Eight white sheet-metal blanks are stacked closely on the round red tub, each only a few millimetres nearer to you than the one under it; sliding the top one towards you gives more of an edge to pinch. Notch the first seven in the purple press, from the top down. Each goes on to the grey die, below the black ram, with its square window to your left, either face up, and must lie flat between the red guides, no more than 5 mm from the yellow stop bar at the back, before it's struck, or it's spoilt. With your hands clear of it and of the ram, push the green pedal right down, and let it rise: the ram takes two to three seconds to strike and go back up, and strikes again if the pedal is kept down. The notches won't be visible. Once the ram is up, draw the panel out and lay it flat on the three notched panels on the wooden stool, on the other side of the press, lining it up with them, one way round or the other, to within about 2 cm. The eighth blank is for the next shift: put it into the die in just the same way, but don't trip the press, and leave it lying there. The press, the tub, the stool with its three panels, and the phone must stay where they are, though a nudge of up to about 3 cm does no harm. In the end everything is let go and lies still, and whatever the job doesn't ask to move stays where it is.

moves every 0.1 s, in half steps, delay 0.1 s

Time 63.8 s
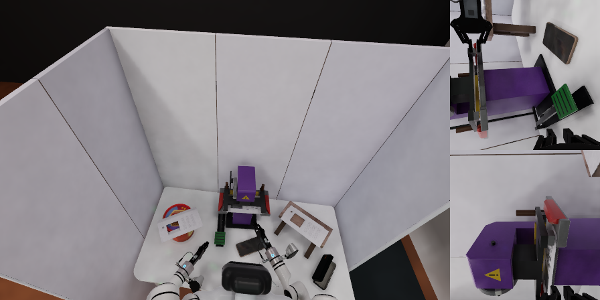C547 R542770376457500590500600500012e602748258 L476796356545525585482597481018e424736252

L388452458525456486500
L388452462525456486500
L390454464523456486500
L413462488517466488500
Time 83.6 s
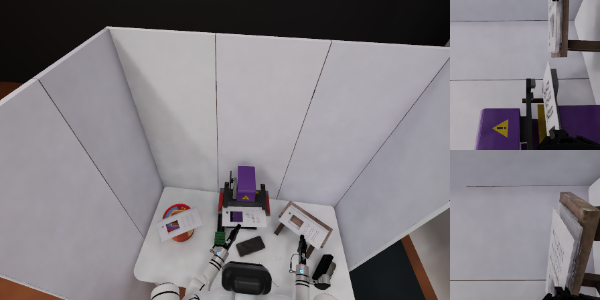C547 R602774361522500597499600500002e592743237 L524766370554499584501600501002e450751258

R502518502500500498514 L502522548
R498504502500500500511 L505514556500504502499
R498502500500500500508 L507504560
R500508500 L505502560
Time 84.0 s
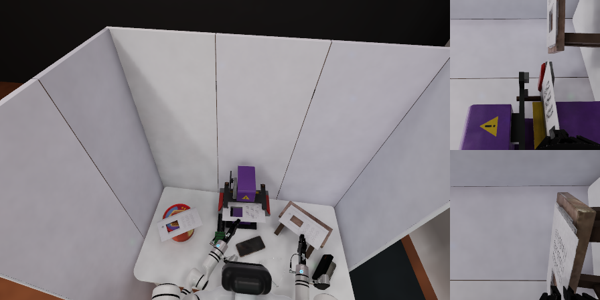C547 R603776362522500597500600500012e593744238 L524769380556500583500600500002e448753269

R496508482e510494495 L506500544
R491506467e509488485 L505498530
R491504471 L504502524
R491502485 L500502524
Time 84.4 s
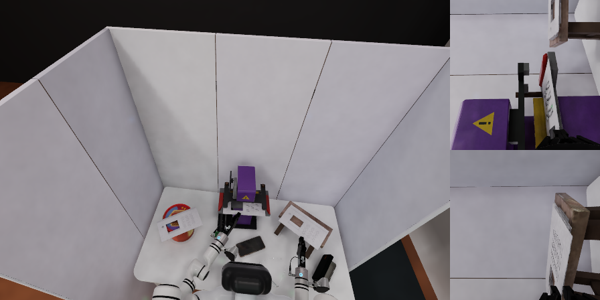C547 R601776358522500597500600500012e594743237 L525770389556500583500600501002e449753277

R477496508 L501500514
R468494523 L501500506
R476494526 L500504500500500500518
R492498525 L498502500500500500518e491498509
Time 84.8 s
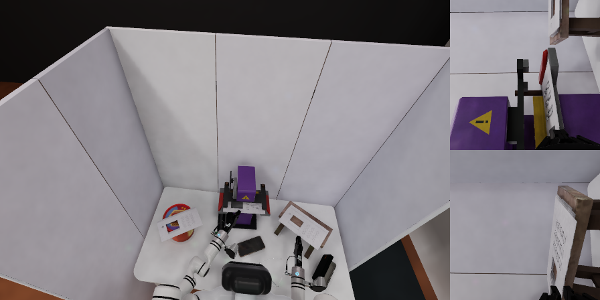C547 R597775360522500598501600500012e591744237 L525770391556500583500600501003e449753280

R506500522 L500502500500500500514e489498509
R512502519e520504518 L500508500
R516504519e526504520 L488506481
R516504519 L475502466
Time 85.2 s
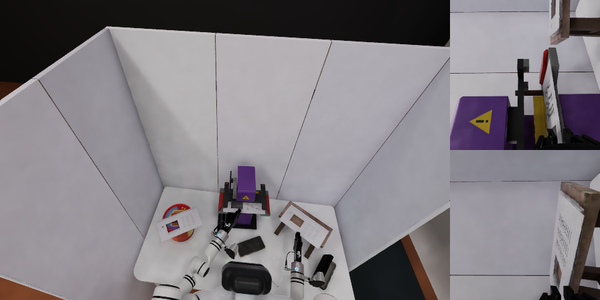C547 R598774364523499597500600501012e592746240 L525770390556499583501600501018e448753280

R511506511 L464512453
R506506503 L459518445
R489508485 L453546448493506507482
R475508470 L448570452487510513482
